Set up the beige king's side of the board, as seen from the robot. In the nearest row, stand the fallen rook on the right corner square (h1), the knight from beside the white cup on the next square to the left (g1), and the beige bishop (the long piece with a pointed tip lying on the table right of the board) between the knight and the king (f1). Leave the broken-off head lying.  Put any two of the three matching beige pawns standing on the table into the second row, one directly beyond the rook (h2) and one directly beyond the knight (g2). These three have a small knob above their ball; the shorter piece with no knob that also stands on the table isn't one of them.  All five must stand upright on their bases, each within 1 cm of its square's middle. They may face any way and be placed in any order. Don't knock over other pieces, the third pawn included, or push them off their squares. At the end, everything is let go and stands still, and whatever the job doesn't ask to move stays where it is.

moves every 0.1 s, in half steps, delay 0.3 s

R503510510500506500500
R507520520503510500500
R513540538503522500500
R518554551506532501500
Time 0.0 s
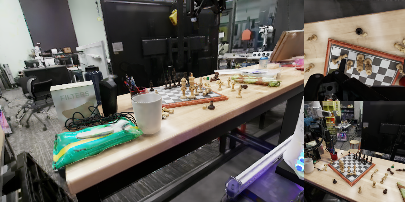C519 R551491393511599504409512461088e628436305

R523564562507542500500
R526568565510548500500
R527568564512552499500
R526568563513554498500
R525564558513556498494
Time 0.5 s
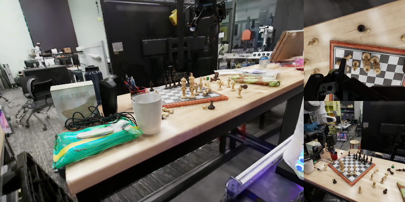C519 R553499399511599504404511476088e626435306

R524564557513556498494
R526562555513556498481
R526562555513556498486
R526562555513554501475
R523562555513554501484
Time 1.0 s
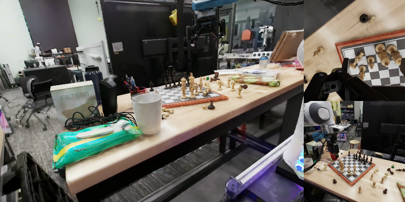C519 R557511410511599505401511510081e620434308

R523564555513556501473
R525566554512556499480
R524568557512556499486
R524572557512554499495
R523570555510548500500
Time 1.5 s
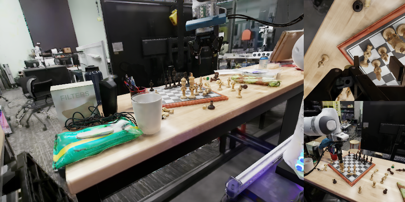C519 R560523419512599508410507543048e613432312

R520564547510542500500
R518554541507534500500
R513534528506524498500
R509528523506518498500
R509522518506514498500
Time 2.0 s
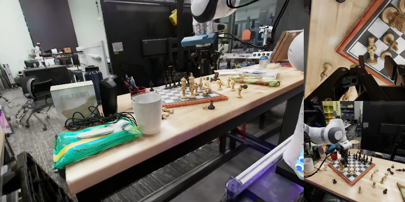C519 R564536428513599509428503569038e607430320

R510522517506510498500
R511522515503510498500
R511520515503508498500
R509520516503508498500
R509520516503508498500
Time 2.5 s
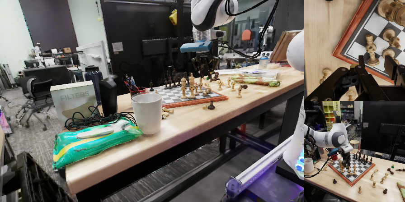C519 R565542431513599510435501576038e605429326

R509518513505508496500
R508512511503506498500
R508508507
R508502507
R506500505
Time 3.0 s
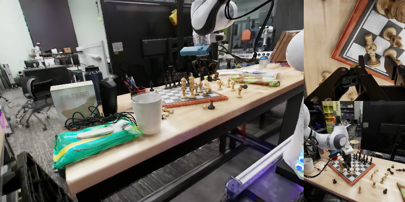C519 R565545432513599509438501579038e605429329

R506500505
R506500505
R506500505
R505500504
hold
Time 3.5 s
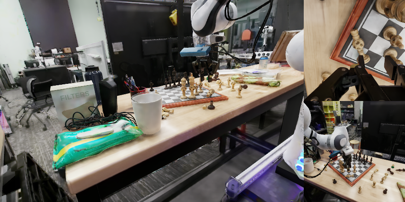C519 R565546433513599509439501579038e604429330

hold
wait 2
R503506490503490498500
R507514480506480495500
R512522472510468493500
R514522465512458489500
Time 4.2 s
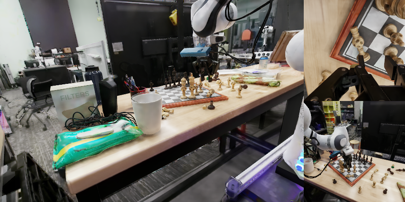C519 R566546433514598511439500579038e604429329

R514526465513452488500
R514530468513450488500
R511520475510462490500
R510508483505476494500
R506496491502486496500
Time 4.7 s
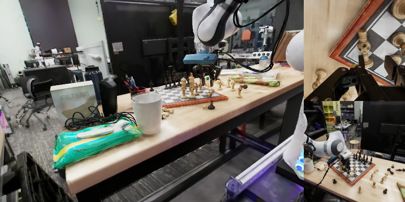C519 R567552430516597519425499566038e604429326

R503490498502492499500
R502488499502494499500
R500490497502494499500
R502506499
R504522499
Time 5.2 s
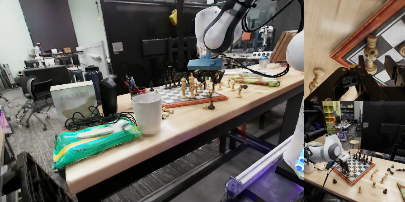C519 R568554428517596524419500558038e604430324

R504536502
R505544504
R502544506
R499540508
R496534508497506502500
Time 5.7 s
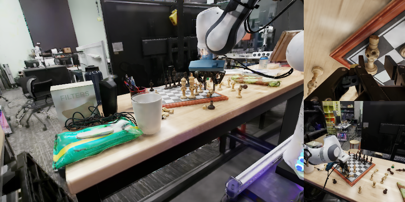C519 R569556427517595526416500555038e604430323

R496528508497506502500
R495520506498506504500
R493514508500506503500
R495510506500506503500
R495508506
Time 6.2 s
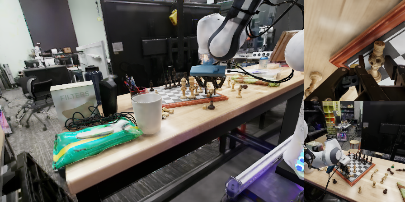C519 R570561428517595526416501554038e603429328

R495508506
R495508506
R495506506498502501462
R495500506498502501462
R495498504498500501463
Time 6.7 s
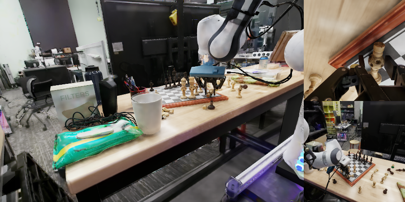C519 R570562428517595526417500555038e602429329

R497496502500500500473
R500490500499500498475
R502482499499500498475
R503468498499500498475
R505454494
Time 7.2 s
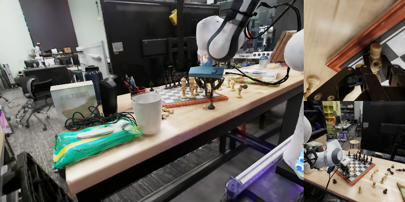C519 R569562429516595525417499556025e602429331

R506438491
R506426488
R507440485
R507458482
R509476481
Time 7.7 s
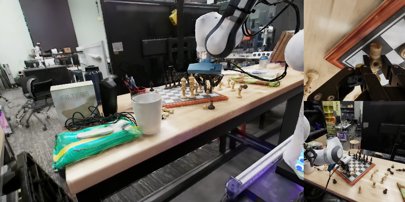C519 R568558430517595525418499557025e603429329

R507488480
R508492484
R506496488
R504500492
R504502495
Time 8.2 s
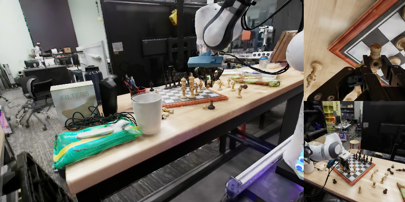C519 R568551430517595525417500556025e605430323

R503502498
hold
hold
hold
hold
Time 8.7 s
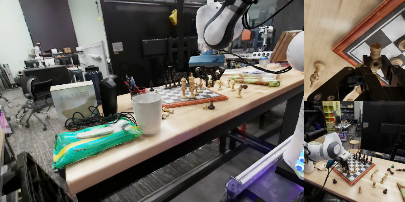C519 R569551428517595524417500556025e606430321

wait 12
R498494501489504508490
R500488503477508517490
R500484503466510525490
R498484501460510530490
R496488501455510530490
R496494501454510531490
R494498502452510533490
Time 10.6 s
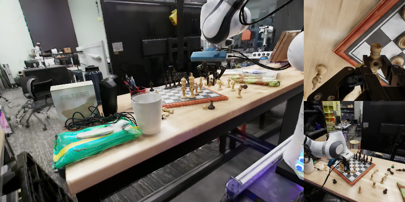C519 R570549428509598516420498560025e608430322

R492498503453510534490
R494500505453510534490
R494500505454510536490
R495500506454510536490
R496500508454510536490
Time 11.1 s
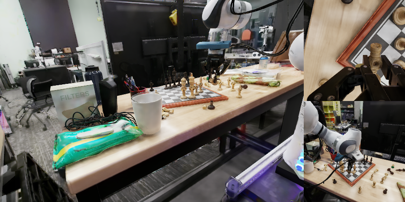C519 R571546428487599490425496566025e611428331

R500500510456510538490
R504502512456512538490
R507504512456512538490
R507506512456510538490
R507506512457510539490
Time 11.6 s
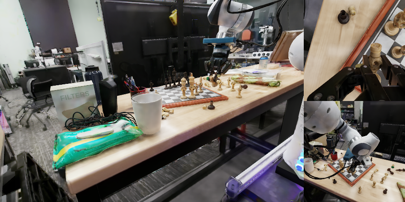C519 R571545428462587469431496572025e612428344

R507508512457510539490
R508510514458510541490
R509512513458508541490
R509514513456508542490
R511516512456508542490
